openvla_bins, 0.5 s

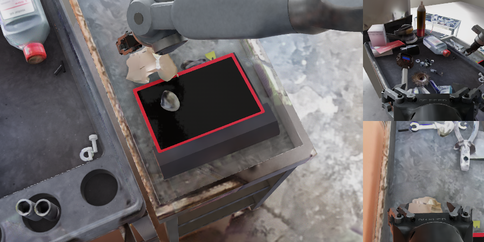R -78 -172 1092, -13 -1 99, 92 -36 11, 84. L -462 97 696, 19 -55 81, 98 18 -11, 102. Camera 865, 0 -32 -95

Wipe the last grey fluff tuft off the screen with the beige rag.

130 131 124 128 128 128 211 128 128 128 128 128 128 255
